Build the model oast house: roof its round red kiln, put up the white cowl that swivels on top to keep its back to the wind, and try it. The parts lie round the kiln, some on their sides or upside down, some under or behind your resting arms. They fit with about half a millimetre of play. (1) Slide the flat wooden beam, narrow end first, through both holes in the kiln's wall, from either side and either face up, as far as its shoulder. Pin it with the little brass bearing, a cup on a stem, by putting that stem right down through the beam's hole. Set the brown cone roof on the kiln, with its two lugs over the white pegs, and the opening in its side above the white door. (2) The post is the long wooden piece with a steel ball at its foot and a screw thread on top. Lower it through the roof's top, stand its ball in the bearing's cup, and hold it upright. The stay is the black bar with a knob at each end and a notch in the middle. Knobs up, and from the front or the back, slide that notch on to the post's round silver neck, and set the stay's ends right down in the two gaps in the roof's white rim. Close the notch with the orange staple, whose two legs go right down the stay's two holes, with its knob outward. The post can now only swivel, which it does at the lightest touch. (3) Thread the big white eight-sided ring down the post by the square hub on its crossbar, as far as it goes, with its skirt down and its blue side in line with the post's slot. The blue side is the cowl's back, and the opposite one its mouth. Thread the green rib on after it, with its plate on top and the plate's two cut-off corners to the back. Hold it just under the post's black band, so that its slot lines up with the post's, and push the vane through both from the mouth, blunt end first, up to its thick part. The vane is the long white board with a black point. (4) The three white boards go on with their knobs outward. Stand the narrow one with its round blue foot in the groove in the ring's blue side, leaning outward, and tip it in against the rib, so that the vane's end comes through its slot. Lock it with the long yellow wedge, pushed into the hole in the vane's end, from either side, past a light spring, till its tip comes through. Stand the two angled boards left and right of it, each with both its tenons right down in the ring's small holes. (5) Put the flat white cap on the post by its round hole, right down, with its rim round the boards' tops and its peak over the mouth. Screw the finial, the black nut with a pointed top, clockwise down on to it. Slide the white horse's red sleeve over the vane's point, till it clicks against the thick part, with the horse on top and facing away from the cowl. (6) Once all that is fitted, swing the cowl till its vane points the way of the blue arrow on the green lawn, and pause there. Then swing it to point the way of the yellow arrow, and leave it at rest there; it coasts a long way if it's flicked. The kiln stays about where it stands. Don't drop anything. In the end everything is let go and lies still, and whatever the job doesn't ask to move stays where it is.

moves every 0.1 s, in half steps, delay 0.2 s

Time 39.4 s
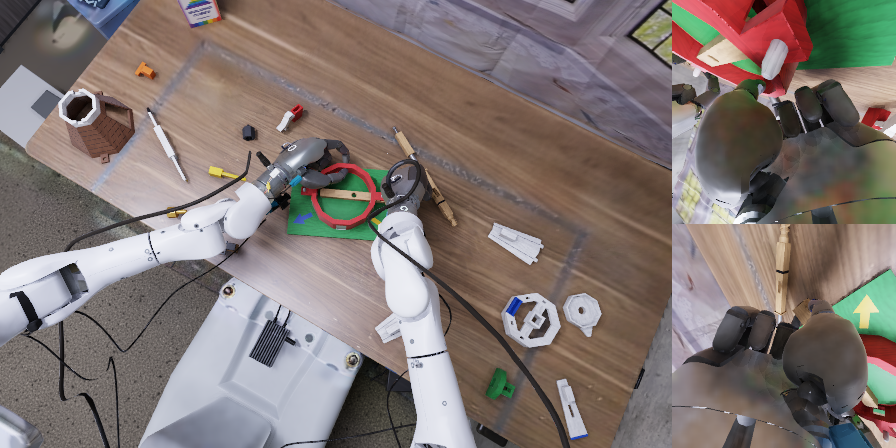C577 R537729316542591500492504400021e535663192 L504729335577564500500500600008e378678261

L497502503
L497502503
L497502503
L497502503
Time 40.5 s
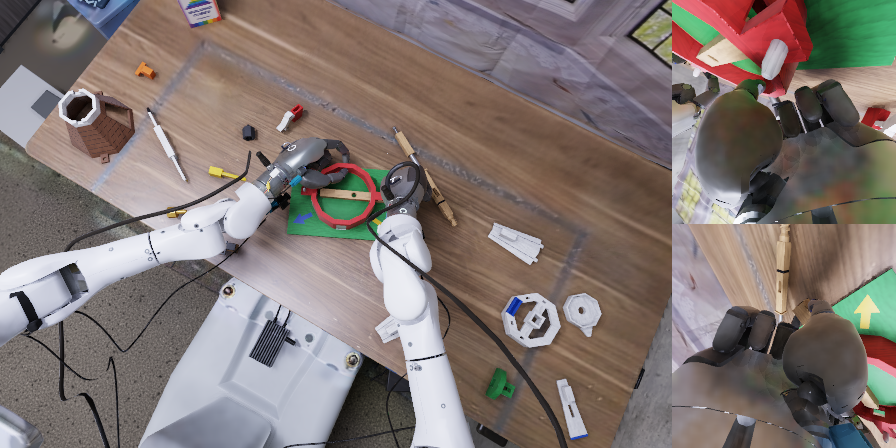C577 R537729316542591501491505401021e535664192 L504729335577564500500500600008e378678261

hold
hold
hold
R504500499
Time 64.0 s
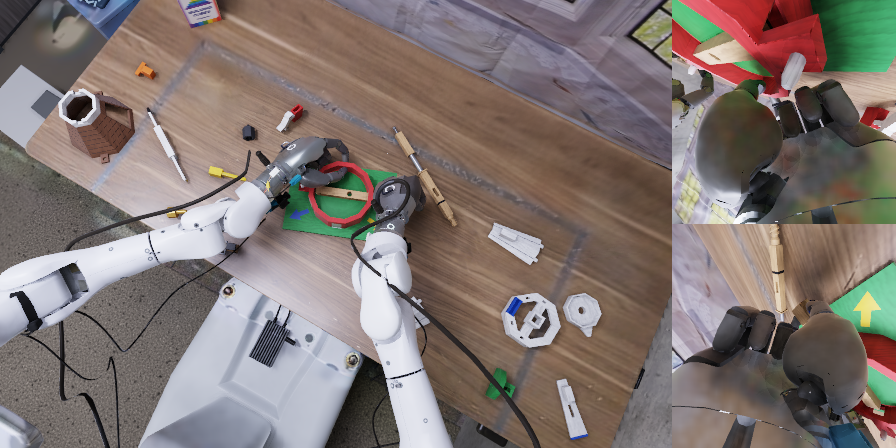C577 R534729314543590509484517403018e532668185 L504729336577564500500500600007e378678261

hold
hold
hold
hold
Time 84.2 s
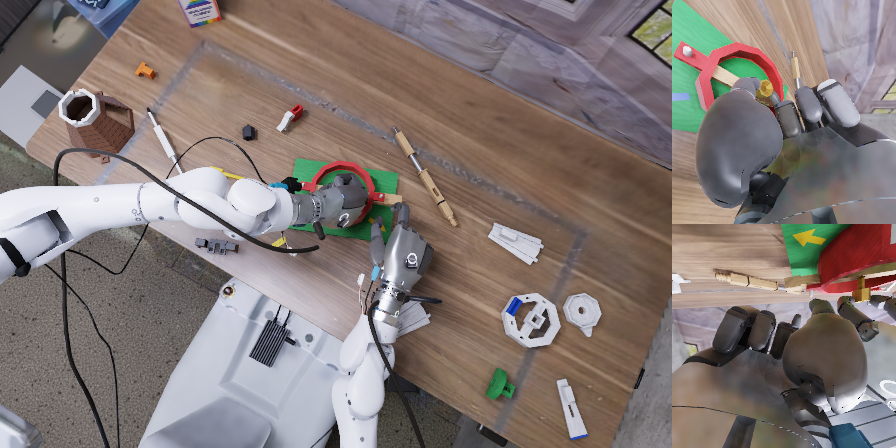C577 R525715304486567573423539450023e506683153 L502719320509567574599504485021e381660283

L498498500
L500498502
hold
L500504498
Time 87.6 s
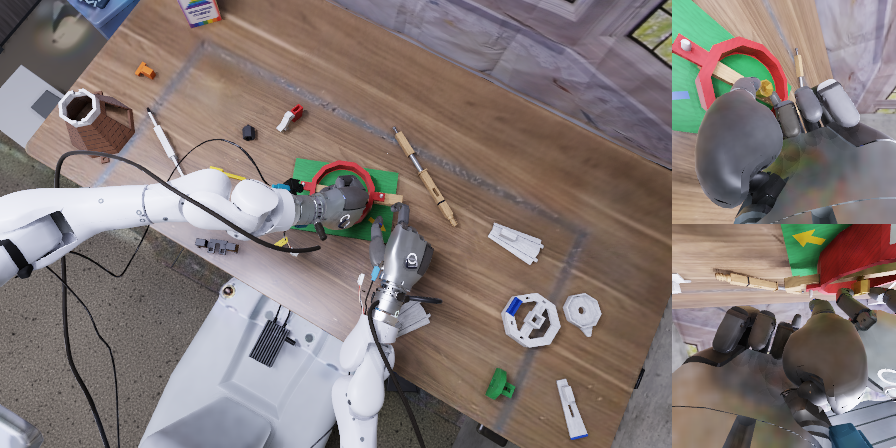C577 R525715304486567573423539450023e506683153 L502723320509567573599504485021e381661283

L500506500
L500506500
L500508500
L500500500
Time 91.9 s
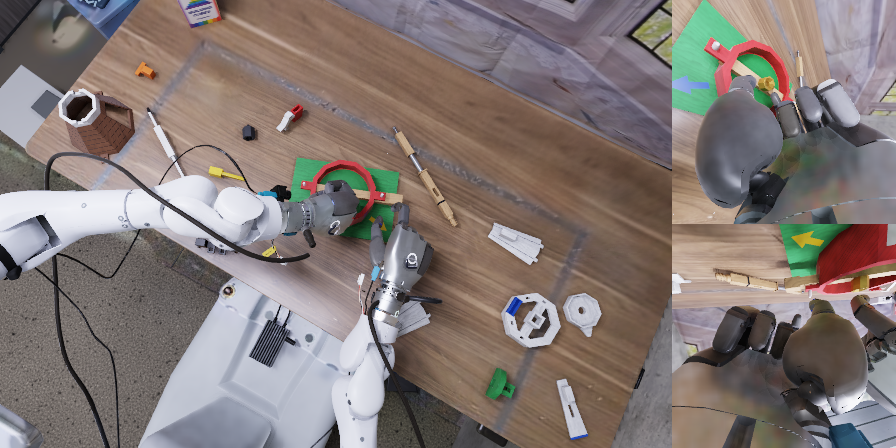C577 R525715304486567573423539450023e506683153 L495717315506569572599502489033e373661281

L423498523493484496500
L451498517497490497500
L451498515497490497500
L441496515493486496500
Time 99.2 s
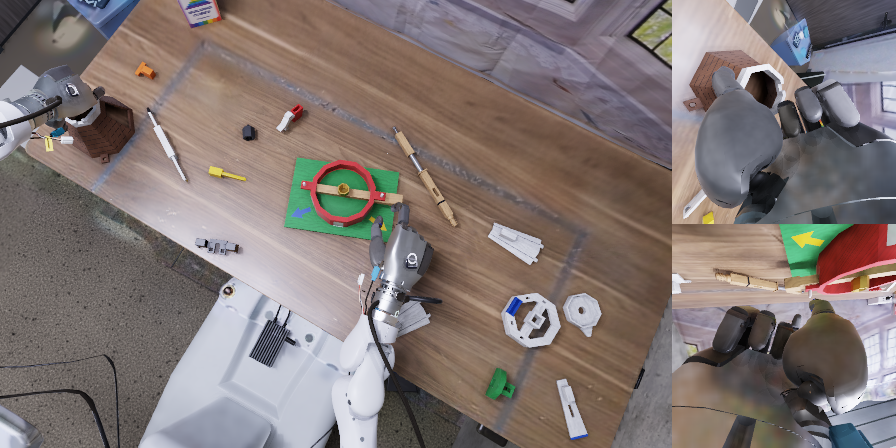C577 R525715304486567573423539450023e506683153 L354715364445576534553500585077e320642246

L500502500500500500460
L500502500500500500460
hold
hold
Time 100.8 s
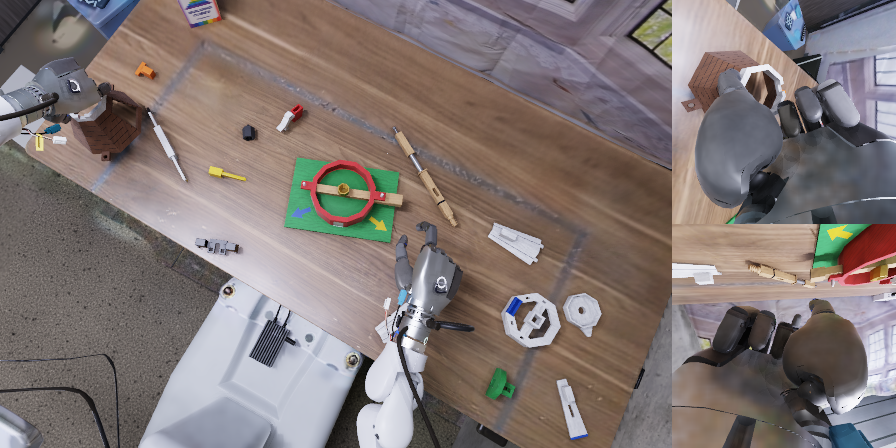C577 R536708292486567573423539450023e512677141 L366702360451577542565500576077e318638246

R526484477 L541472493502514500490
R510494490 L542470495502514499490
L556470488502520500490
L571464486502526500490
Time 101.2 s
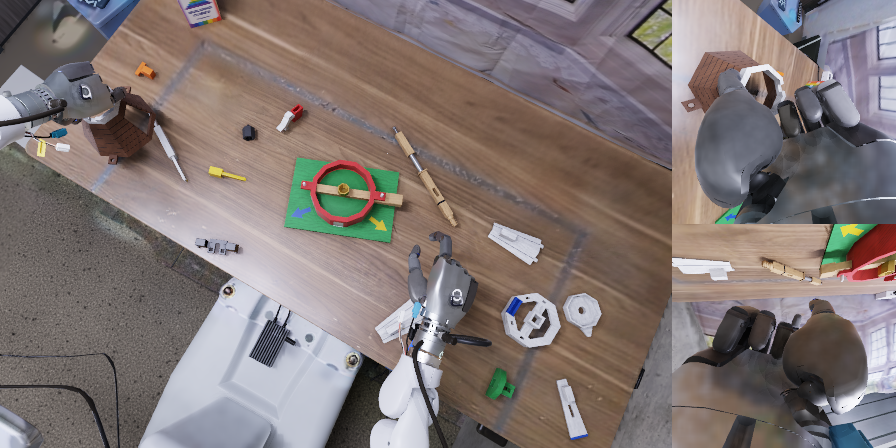C577 R541706287486567573423539450023e513674137 L376698357457577548575501567077e318637247

L543474493502516500490
L541476493502516500490e506504512
L557476486502522500490e509506516
L573470484502526499490
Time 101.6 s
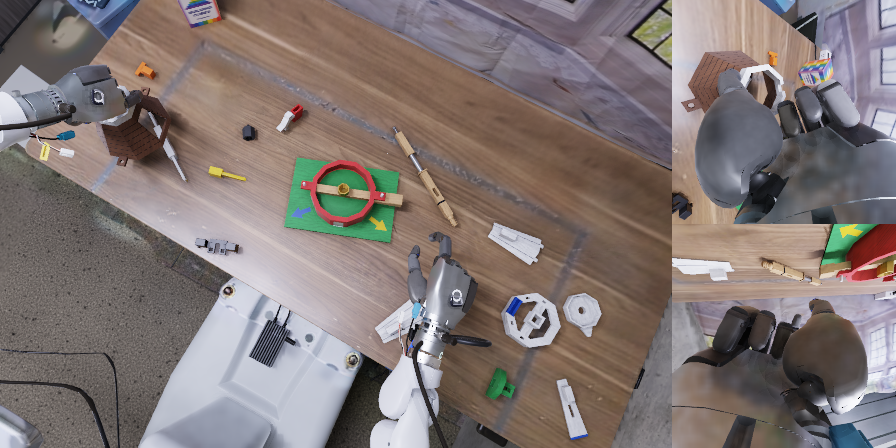C577 R541705287486567573423539450023e513674137 L386694355463576553583501556077e319635250

L545478492502516499490
L543480490500516500490
L557482484500522500490
L570476483502526500490e516498530
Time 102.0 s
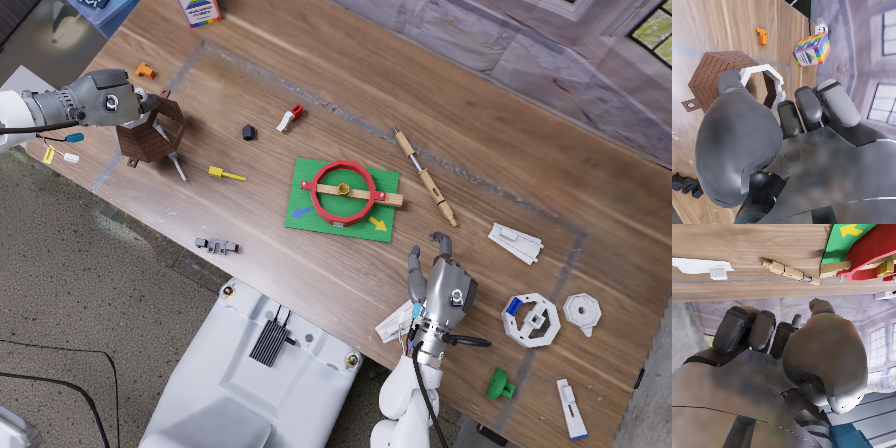C577 R541705287486567573423539450023e513674137 L397690352472577558590500544077e321635253

L570478483502526500490e519506533
L573476484500526500490
L573476484502526500490
L569480485502526500490e520490537
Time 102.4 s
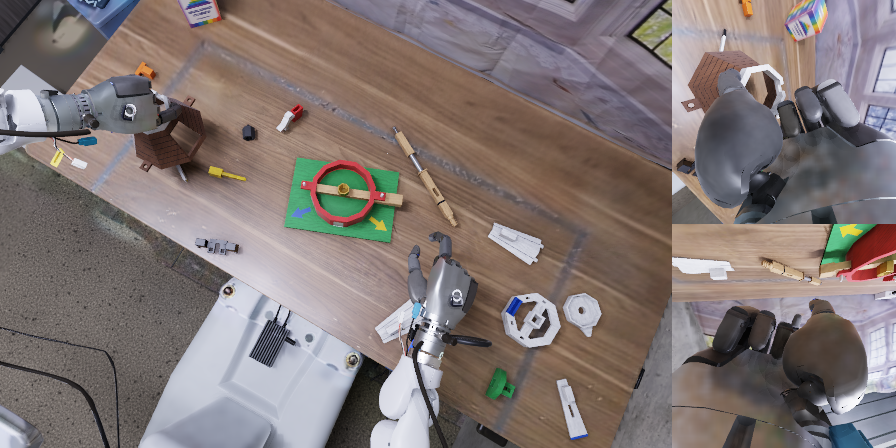C577 R541705287486567573423539450023e513674137 L411687348483577562596500527077e323633259

L570484483502526500490e526504539
L573482484502526499490
L573480484502526499490
L570486483502526500490e543534545
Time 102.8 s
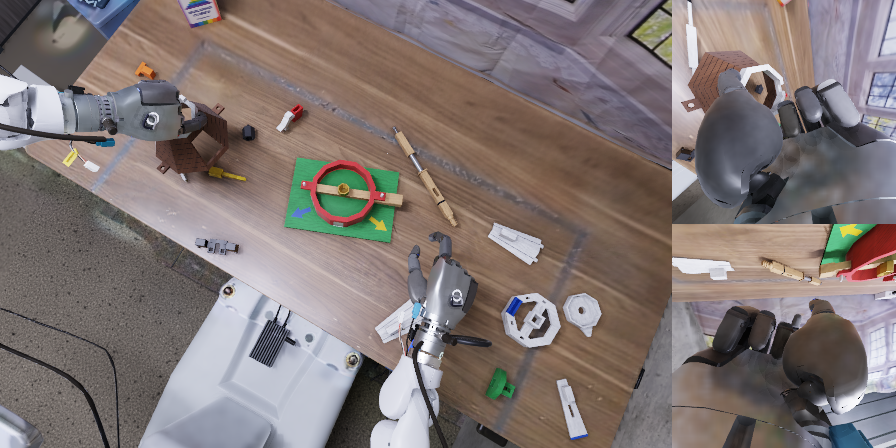C577 R541705287486567573423539450023e513674137 L425684344495577564600499509077e328632266

L572486484502526500490e551552545
L580484482500526498490
L580482484500526498490
L576486483500526498490
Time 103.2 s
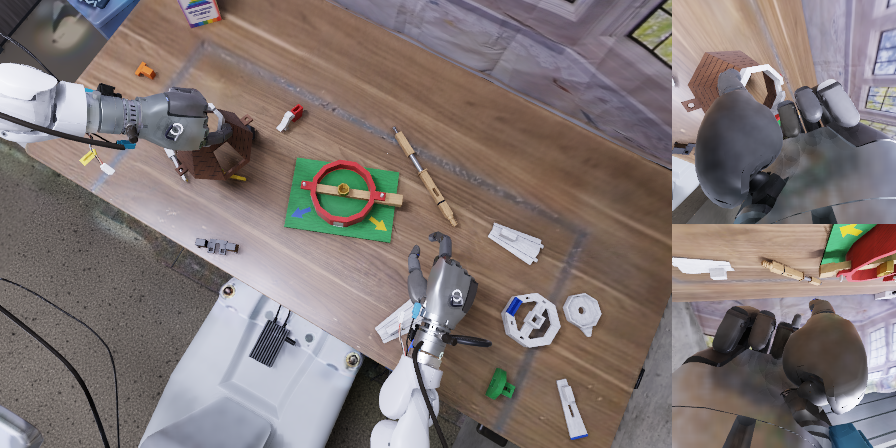C577 R541705287486567573423539450023e513674137 L438683340505576564600501491077e336636274

L576490483500526498490
L576492483500526498490
L574494480500526498490e546488539
L574496480500526498490e544478539
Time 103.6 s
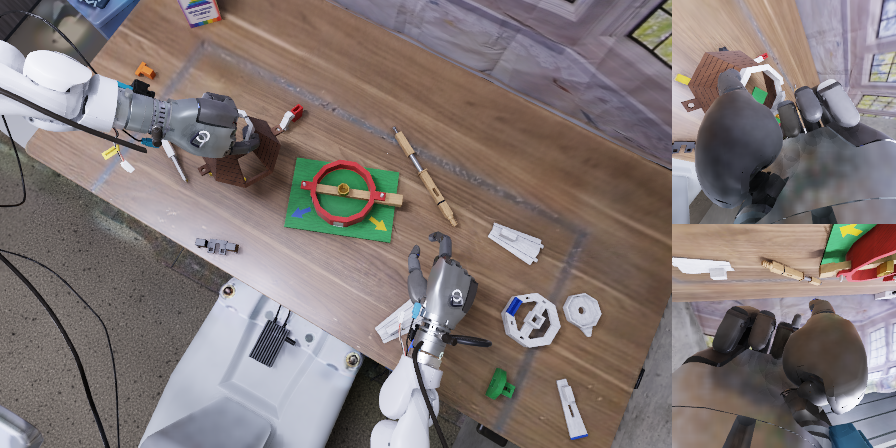C577 R541705287486567573423539450023e513674137 L452682336517576562596500473077e346639282

L572498482502526500490
L570500481500526500490
L573500478498526500490
L572502480500526500490e553472535
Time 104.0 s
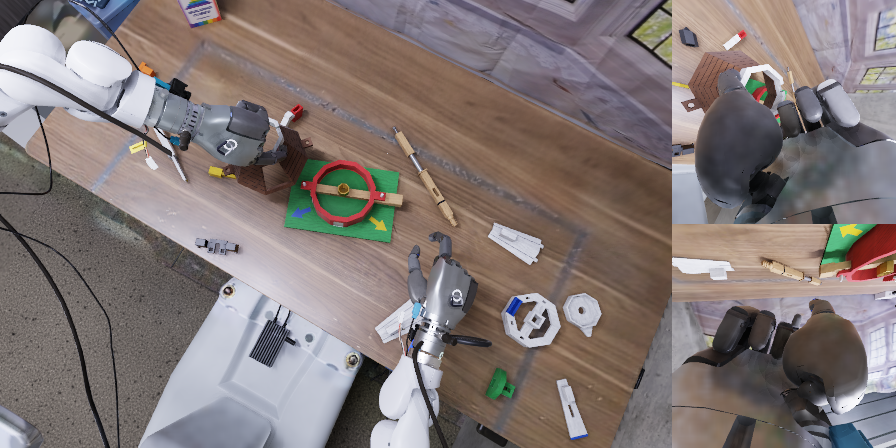C577 R541705287486567573423539450023e513674137 L467683332529576558590500456077e356637289

L573502478500526500490e552466533
L570506481502526500490
L572510482500524500490
L573510478498524500490
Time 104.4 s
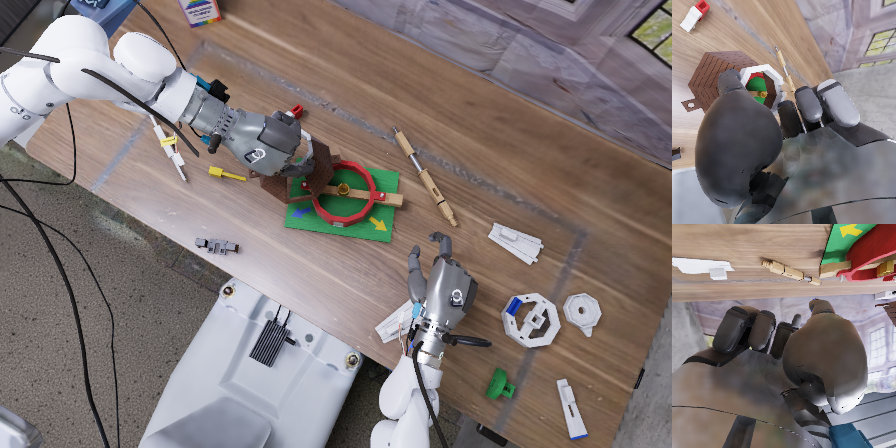C577 R541705287486567573423539450023e513674137 L480684329539576552580500440077e367634295

L570512481500524500490e563474521
L561514483500522500490e558472515
L548516488502518500490
L539514491502514500490
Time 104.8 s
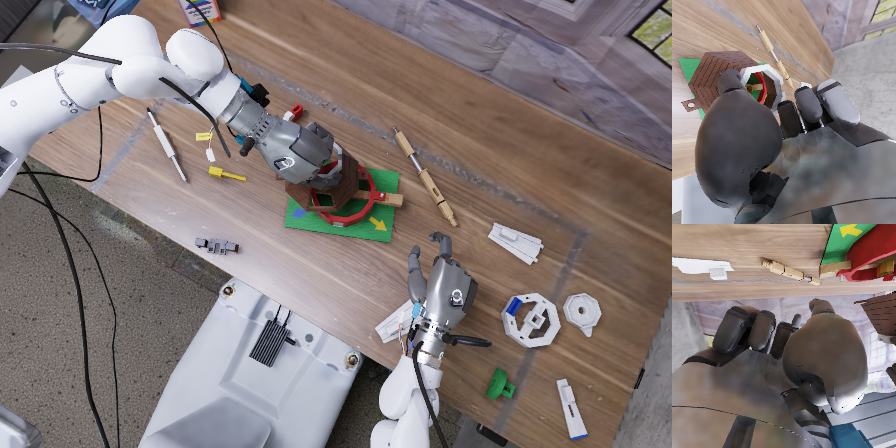C577 R541705287486567573423539450023e513674137 L494687325547576544569499428077e379631298

L531508491500510500490
L522508495500506500490
L516510500500504500490
L513512499500504500490
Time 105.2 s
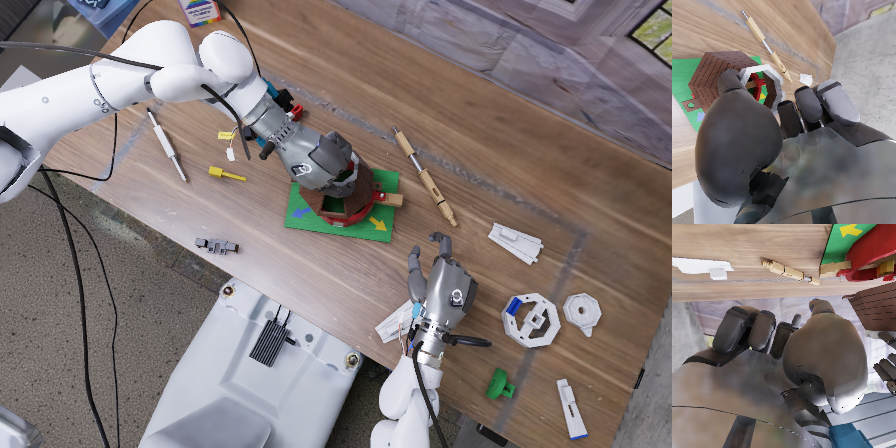C577 R541705287486567573423539450023e513674137 L500690323550576541563500422077e386629299

L511510496
L511508498500504500490e507488504
L511510498e509486504
L508510500500504500490
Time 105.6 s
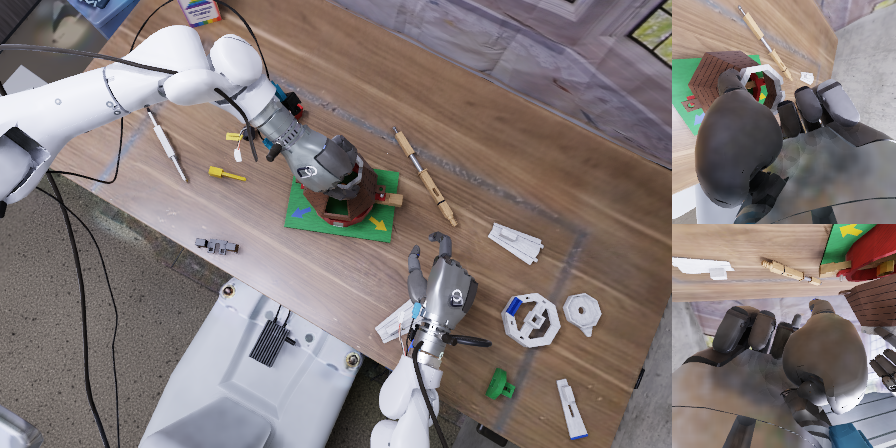C577 R541705287486567573423539450023e513674137 L502693322551576539561500421077e388629300

L506506499
hold
L502496500
L501494502
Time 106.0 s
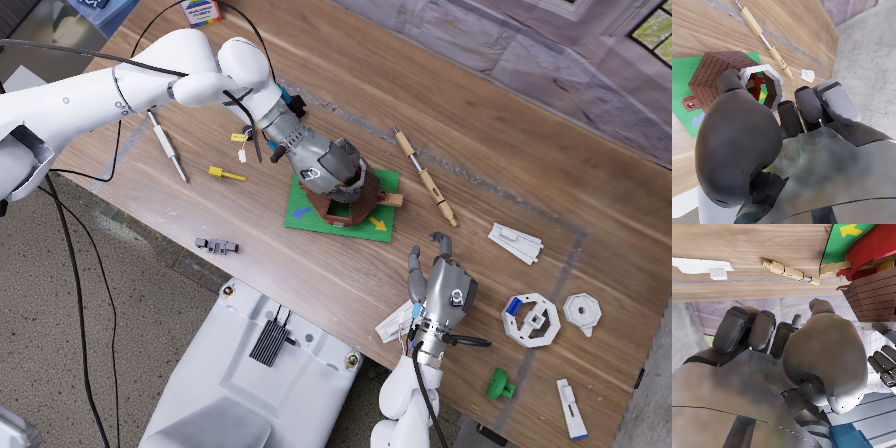C577 R541705287486567573423539450023e513674137 L503695322551577538560500420077e390628300

L501494502
L501496502
hold
hold
L501504502500498500490
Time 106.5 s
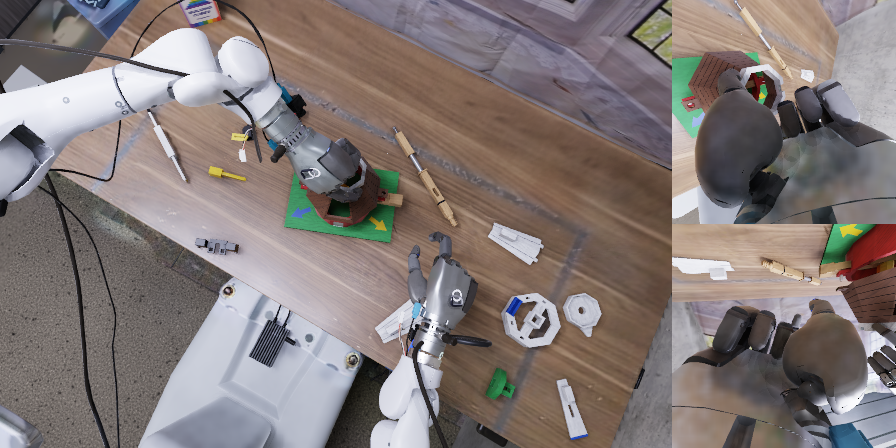C577 R541705287486567573423539450023e513674137 L503694322552577538560500420077e390628300

L500510502
L500512500
L499514498500498500490
L500516500
L499514498
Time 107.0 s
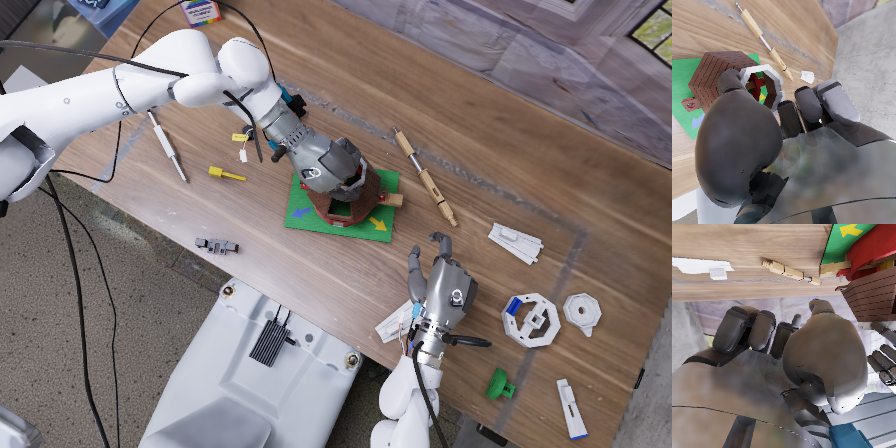C577 R541705287486567573423539450023e513674137 L503695323551576540561500421077e390629300

L499512498
L499512496
L499512498e498490501
L499512498e499490504
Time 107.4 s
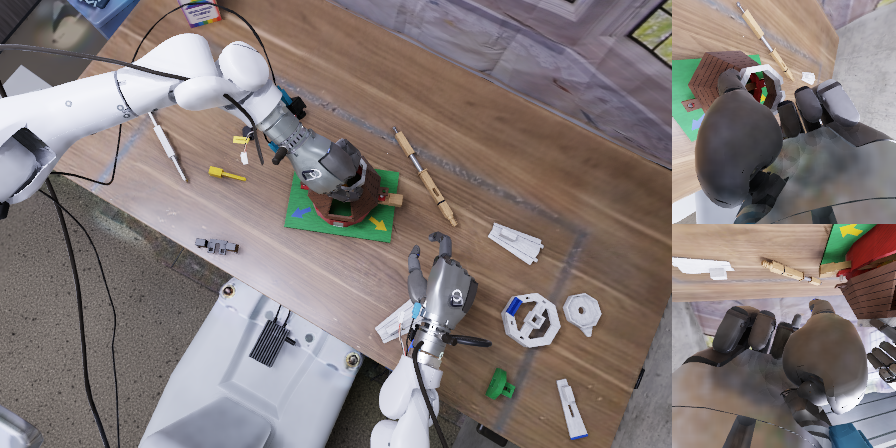C577 R541705287486567573423539450023e513674137 L503697323552576540561500421077e389629299

L495512503
L497514503
L498520501
L496520499
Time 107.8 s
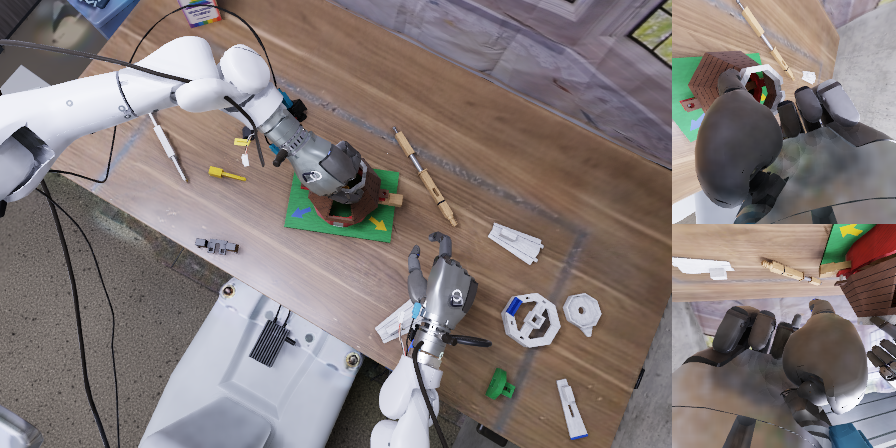C577 R541705287486567573423539450023e513674137 L503698323552576539561499421077e390628300

L500500500500500500490
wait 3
L500500500
L500498500
L498496500
L498496500
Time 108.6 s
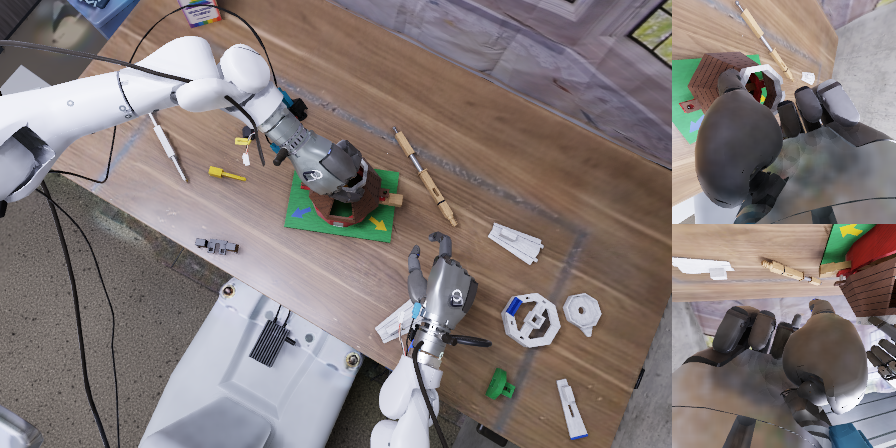C577 R541705287486567573423539450023e513674137 L504698323552576539561499421077e390628300

L496498499
L497498497
L497498497
L497500497
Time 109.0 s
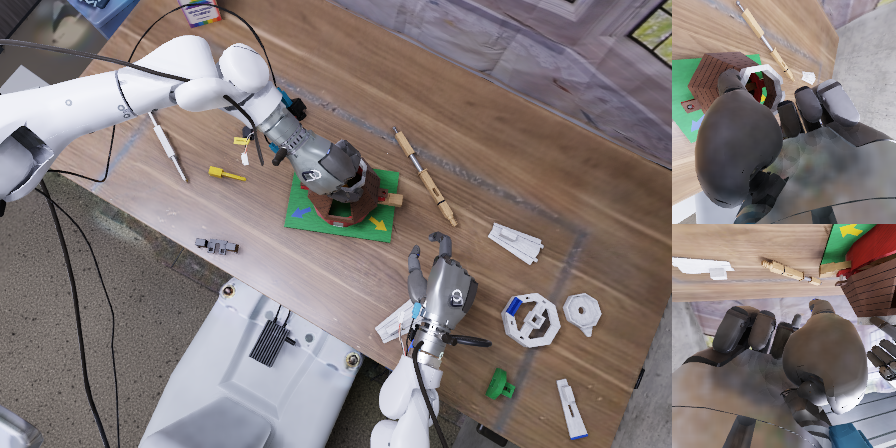C577 R541705287486567573423539450023e513674137 L503697323552576540561499421077e389628300

L496500499
Le493492503
Le495492503
hold
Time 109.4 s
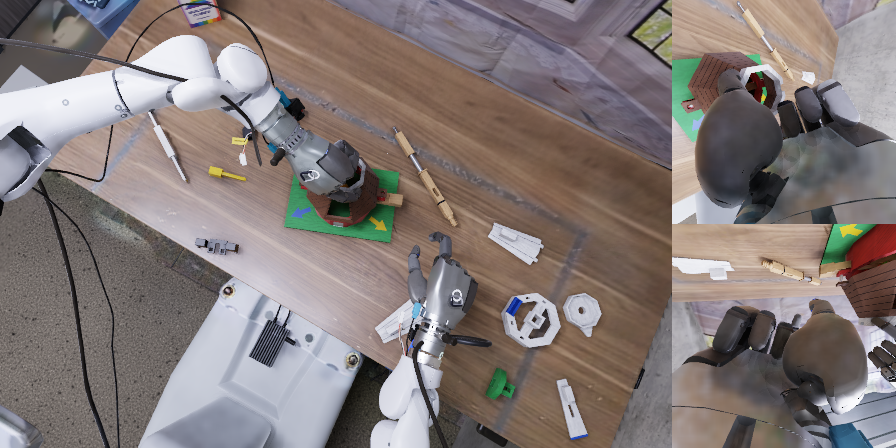C577 R541705287486567573423539450023e513674137 L503697322552576539561499421077e388628300

L500502500
L500504500502500499490
L500506500
L499508498
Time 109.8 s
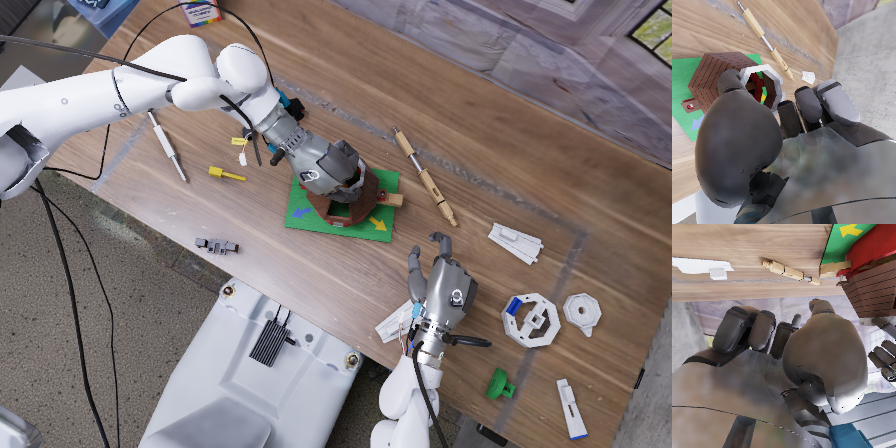C577 R541705287486567573423539450023e513674137 L503697323552575540561500421077e388627300

L500508498
L500508498
L500510500
L500512500
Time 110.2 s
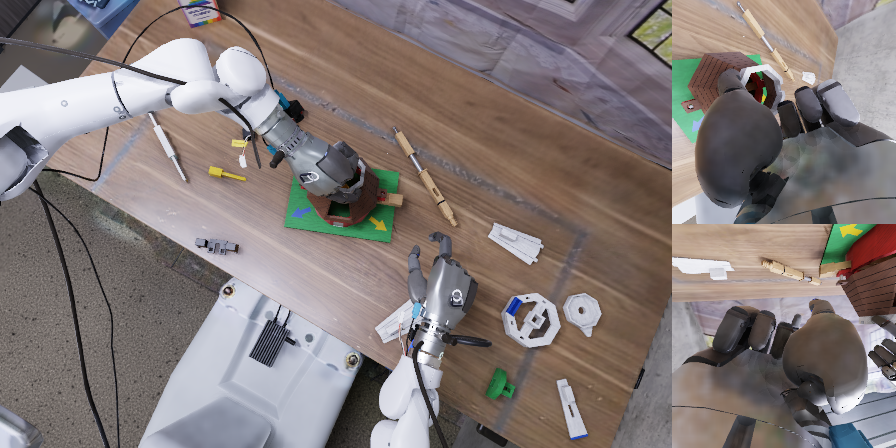C577 R541705287486567573423539450023e513674137 L503698323553575540561500421077e388628300

L498514500
L500500500
hold
hold
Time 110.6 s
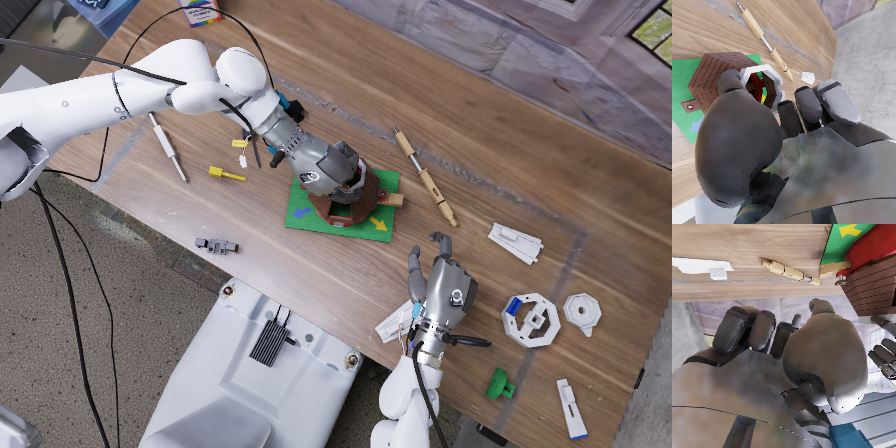C577 R541705287486567573423539450023e513674137 L503698323553575540561499421077e388628300

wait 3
L500502500
hold
hold
L500502502
hold
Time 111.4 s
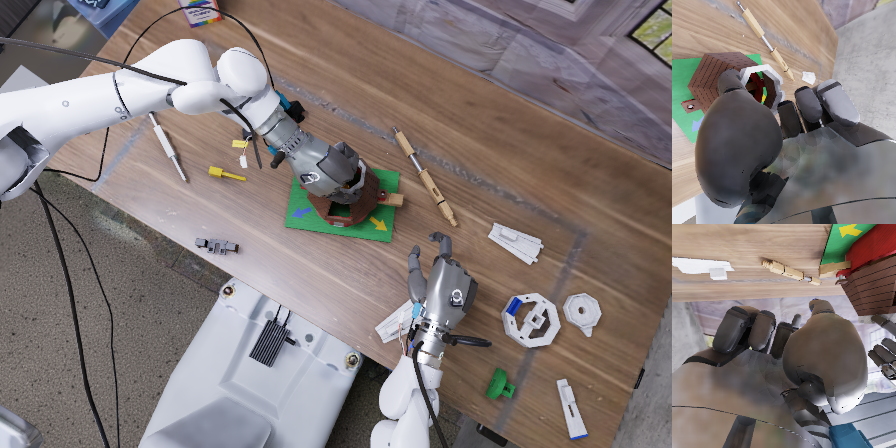C577 R541705287486567573423539450023e513674137 L503699322553575540561500421077e388628300

hold
L501502502
hold
L500504500
L500506502
L500508502e498492501
L500510502e498492501
L500500500
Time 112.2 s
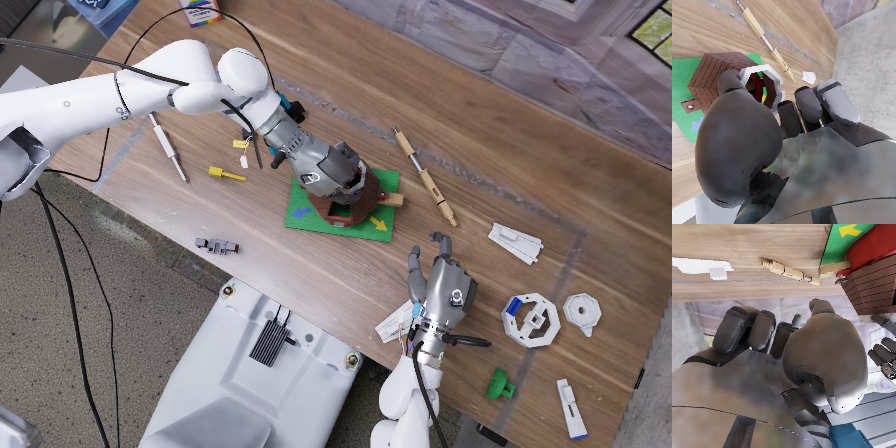C577 R541705287486567573423539450023e513674137 L503699323553575540561499421077e388628300

L500500500
hold
hold
hold
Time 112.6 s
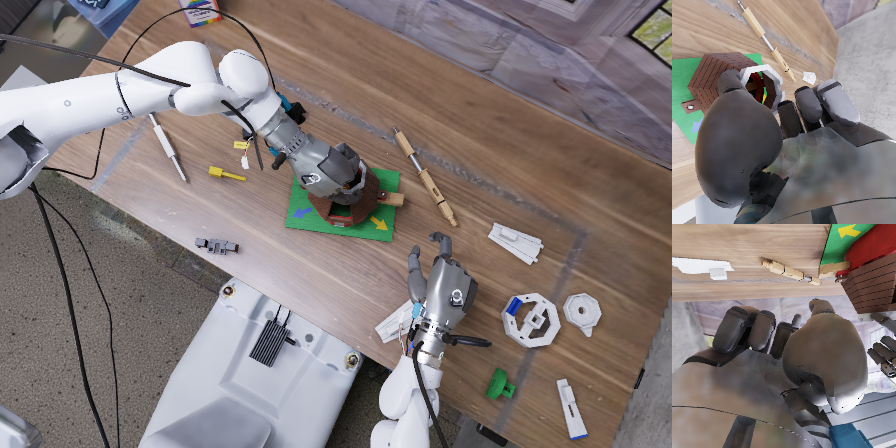C577 R541705287486567573423539450023e513674137 L503700323553575540561500421077e388627300

hold
L500500498
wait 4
L500502498
L500506498
L500508498
L500508498
L500508500
L500508500
L500508498
L500506498
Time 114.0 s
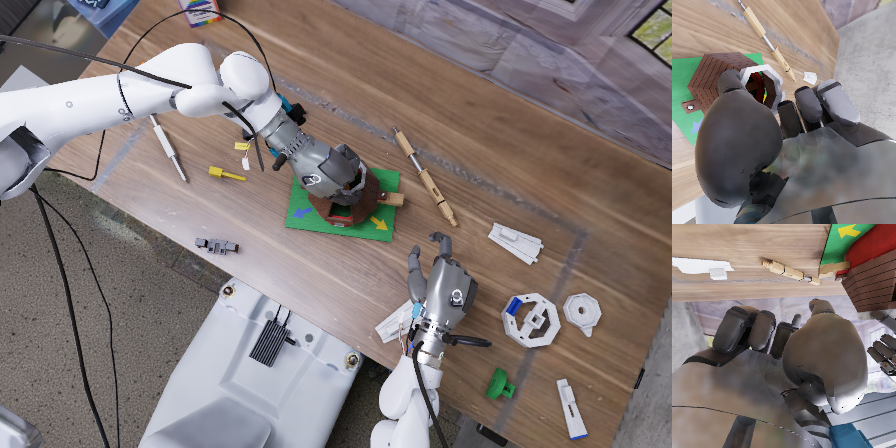C577 R541705287486567573423539450023e513674137 L503701323553575540561500421077e388627300

L500506500
L500506500
L500506498
L500504498
L500504498
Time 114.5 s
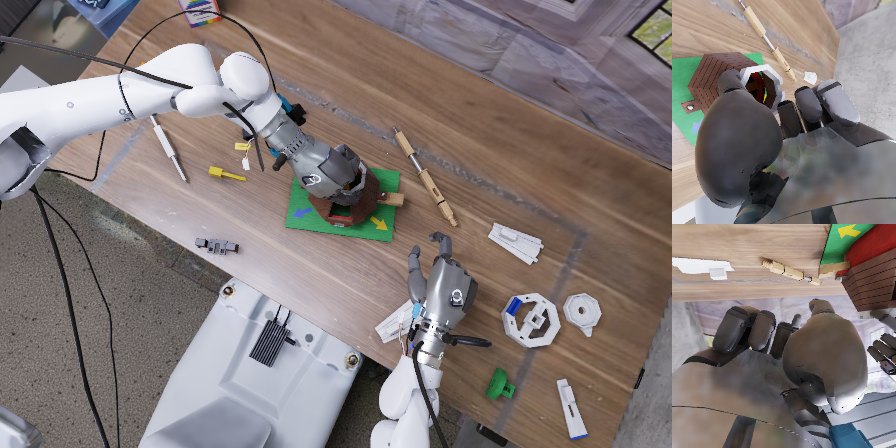C577 R541705287486567573423539450023e513674137 L503701323553575540561499421077e389627300

L500500500
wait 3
L500500500500500500518
L500500500500500500518
L500500500500500500516
hold
hold
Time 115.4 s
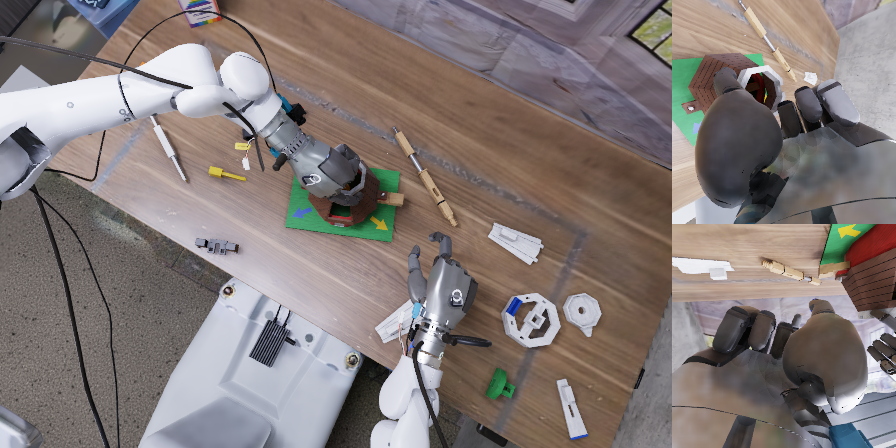C577 R541705287486567573423539450023e513674137 L503701323553575540561500421089e388627300

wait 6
R524514512494502509500 L495494495
R548528521486504515500 L490486491
R570528526484508515500 L487482493
R571524529484508515500 L483474492
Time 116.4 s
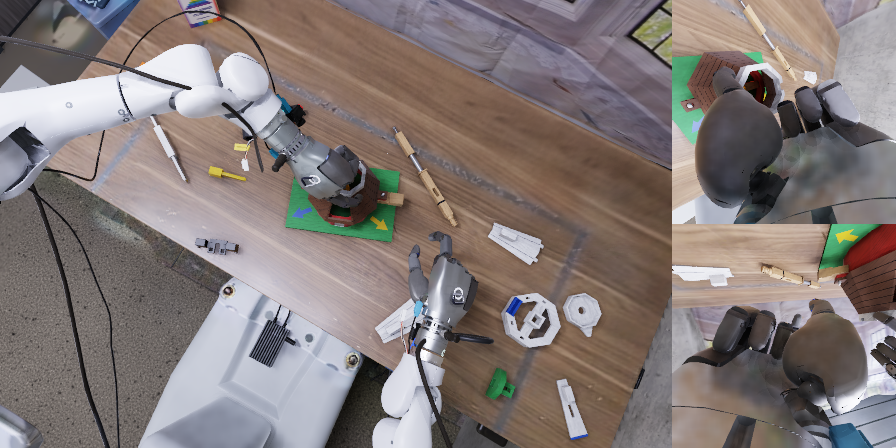C577 R545709289482570570420531448023e515674140 L502700321553575540561499421089e387627300

R569526528484506517500 L480466489
R565522527486506515500 L480464489
R547510519492506508500 L487476495
R537510517492504508507 L494488499
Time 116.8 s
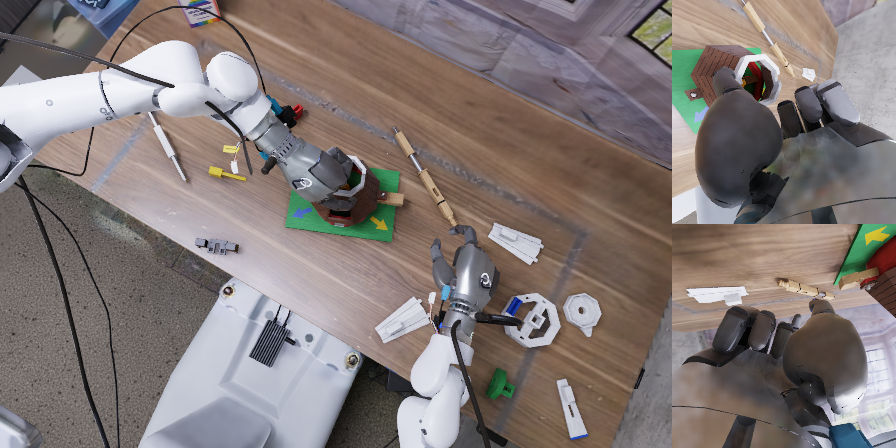C577 R557715293476575562415515449023e520675148 L499695319552575540561499421089e383626300

R529516515491502510507 L498496501
R534514514492504508500 L499498504
R528510513495504505500 L499498504
R520508511495502505500 L499498504
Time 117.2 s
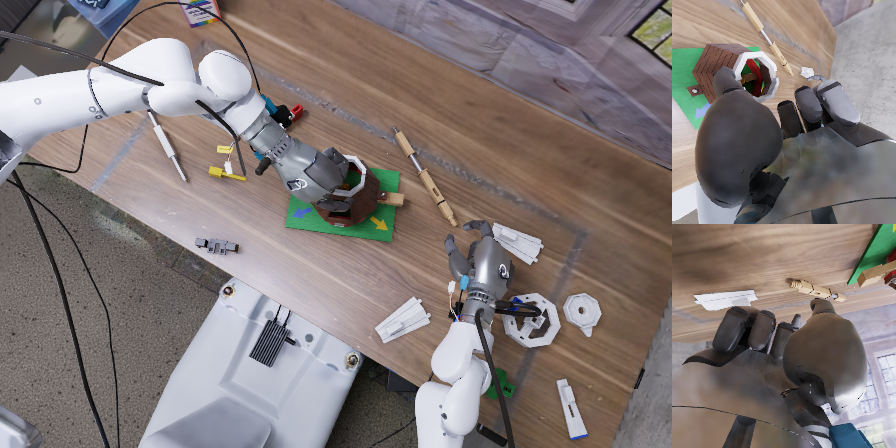C577 R563718296473577558413507450026e523675154 L498694318553575540561499421089e381625300

R514508509495500505500 L499498504
R515506508497502503500
R515506508497502503500
R513508507
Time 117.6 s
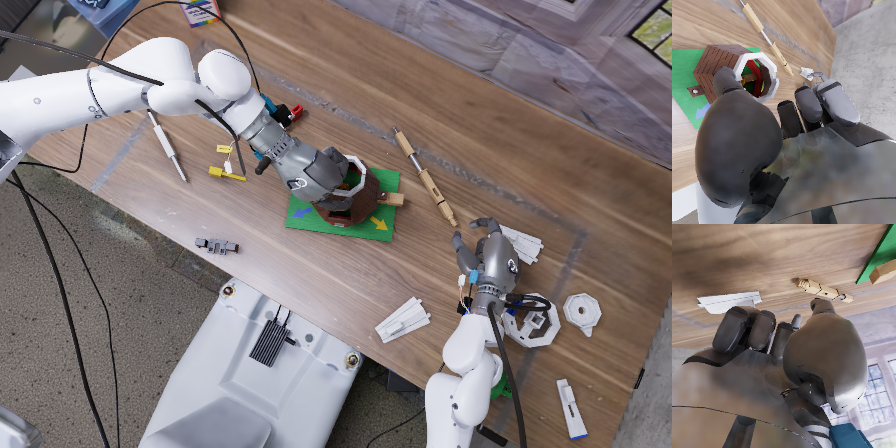C577 R567719298472578556413504451026e525674158 L498694318553575540561499421089e381625300

R511506507497500503500
R505504503
R503502503
hold
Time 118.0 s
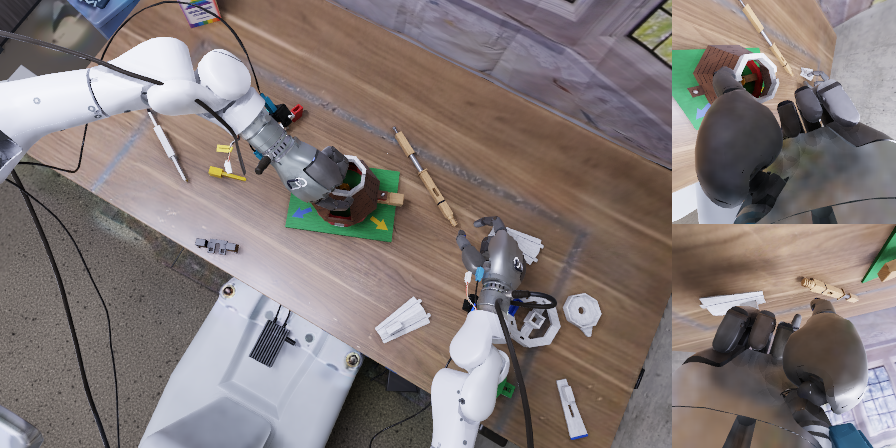C577 R569721298470578555413501451027e526674160 L498694318553575540561499421089e381625300

hold
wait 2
R493528511
R489550520
R486546515
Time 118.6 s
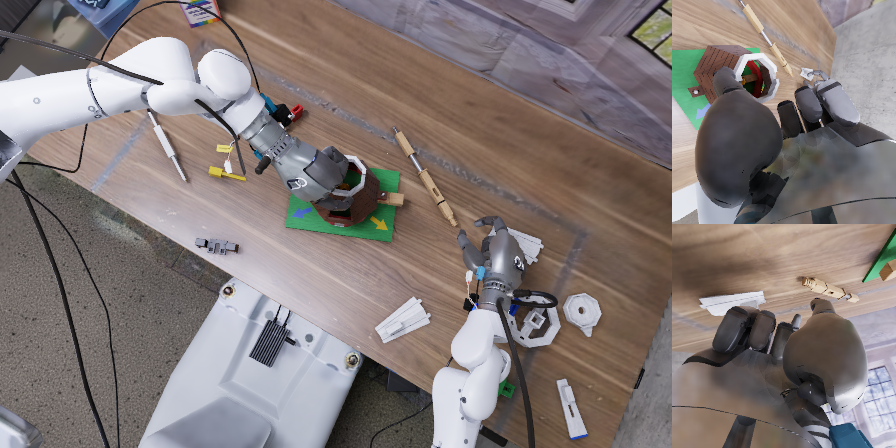C577 R569724300471578555413501452027e525674162 L498694318553575540561500421089e381625300

R488536516
R494530517
R490530516
R491522512
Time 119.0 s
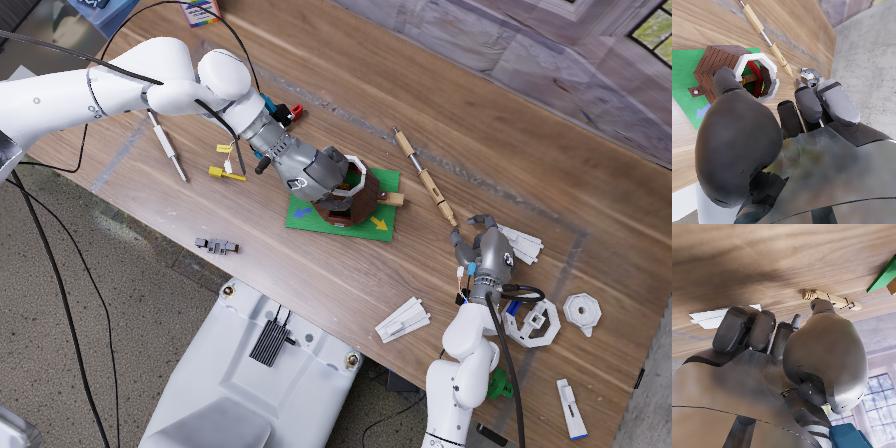C577 R567730302470578555413501451027e524676165 L498694318553575540561500421089e381625300

R493516511
R493514511
R493514511
R493512511
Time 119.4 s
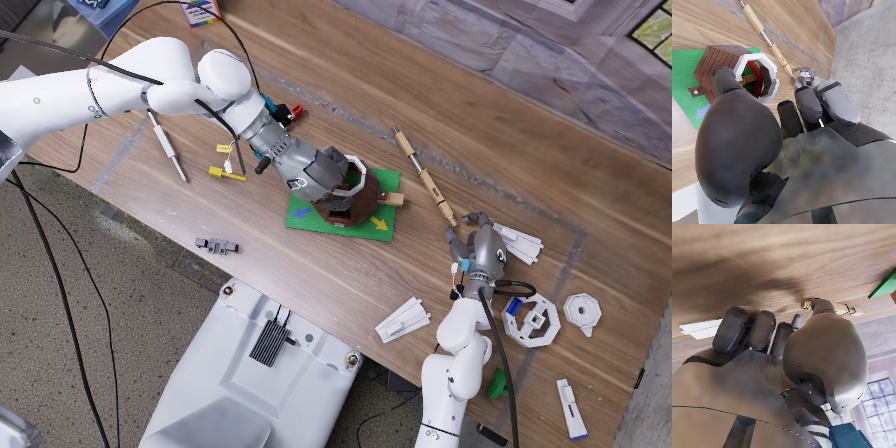C577 R566734304470578555413501451027e523676168 L498694318553575540561500421089e381625300

R496508509
R496508509
R494510509
R494508507
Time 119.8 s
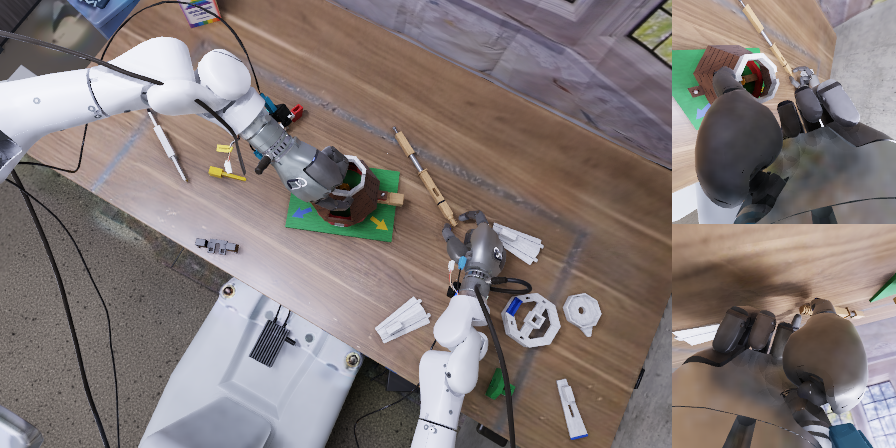C577 R565736306470578555413500451027e523677170 L498694318553575540561500421089e381625300

R497502503500502500472
R500498502500502500472
R498498501500500500491
R498498501502500500491
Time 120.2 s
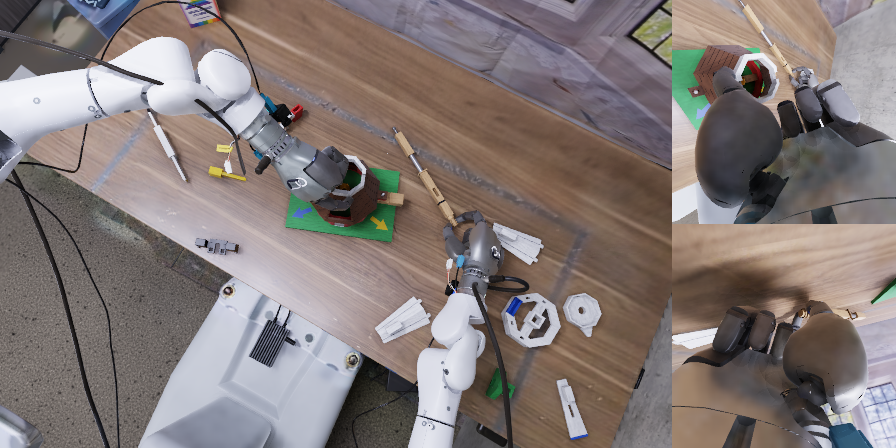C577 R565737306471578555412500452012e522677171 L498694318553575540561500421089e381625300

R498498501502500500491
hold
hold
hold
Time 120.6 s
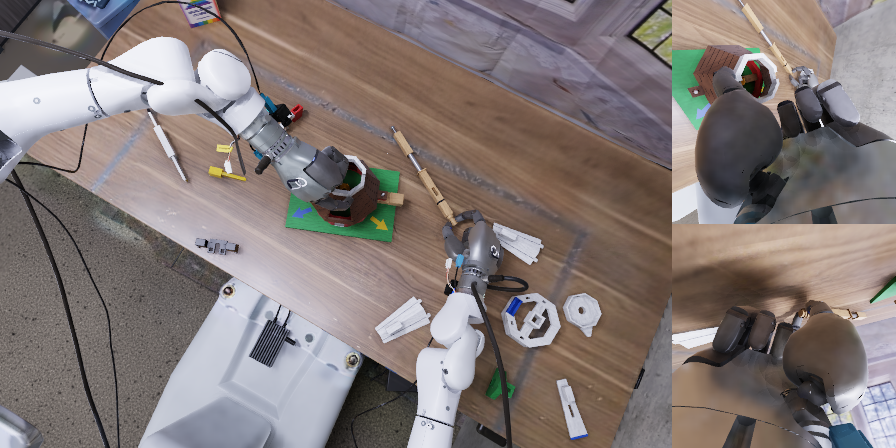C577 R564737306470578555412500452012e523677170 L498693318552575541562499422089e377625300

hold
R502476499500498500491 L478494479494490499500
R507450497499498498491 L458486460486480497500
R511442498 L453490456486482497500
R518436492500494490491 L463494467488484497500
R525438481497488487491 L469494472486482497500
R534430479498488483491 L471494475486480497500
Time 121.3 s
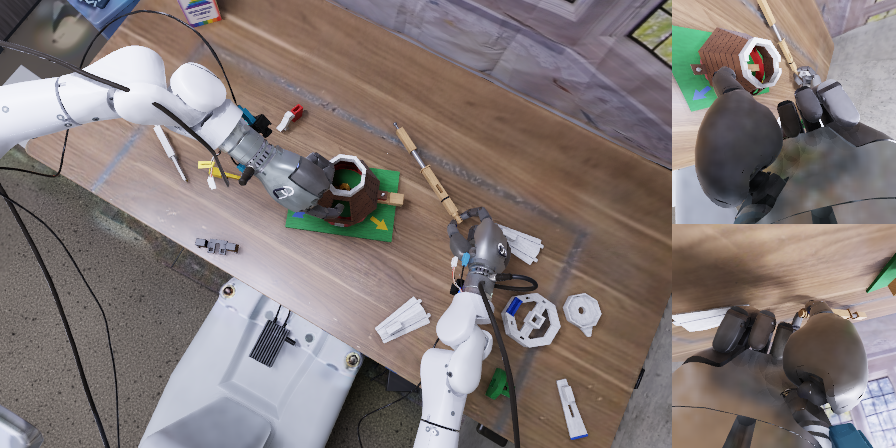C577 R567727305471580553414503449012e526674167 L490691311548578540572491431089e368627298

R525448487499492487491 L479496485490488498500
R515450489499490487491 L483498486490488498500
R511440486496484483491 L481494483488482497500
R518422486497482479491 L476496480486480497500
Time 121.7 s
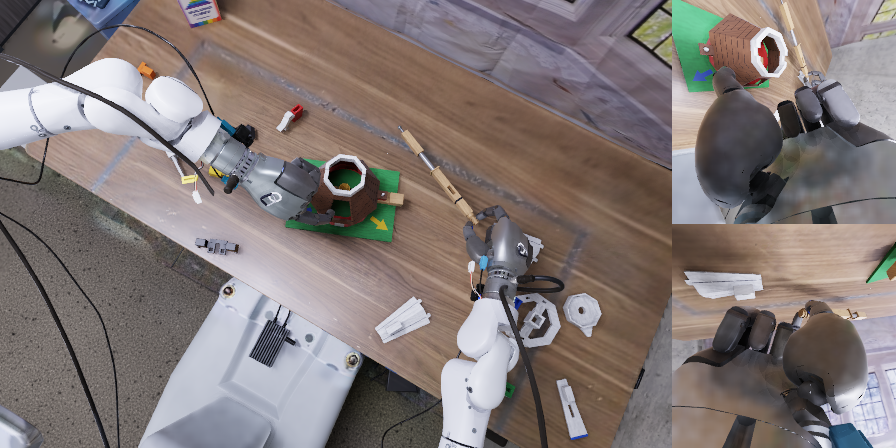C577 R570718302474583550418508444012e531670163 L486689309545580539578485440089e361628295

R514446491499490485491 L485500486490488498500
R510448494497490485491 L484500488490486500493
R502442490494484480491 L483496486486480497493
R508428492497484477491 L480496487486480497500
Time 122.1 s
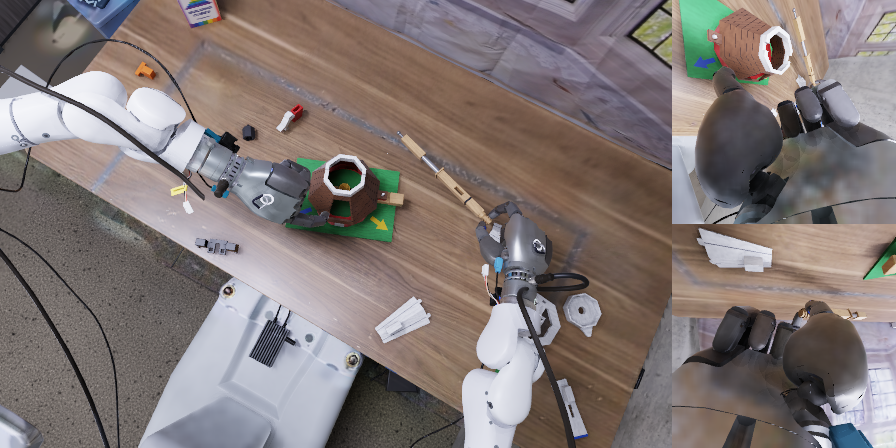C577 R573707300479587545425515436012e536664159 L483688306542583538585480451088e355628292

R508422494497482477491 L478500487486480499495
R501422494495480476491 L480496487484478496495
R501430496499484479491 L482498488486480497500
R499430498499484477491 L482502490486478497495
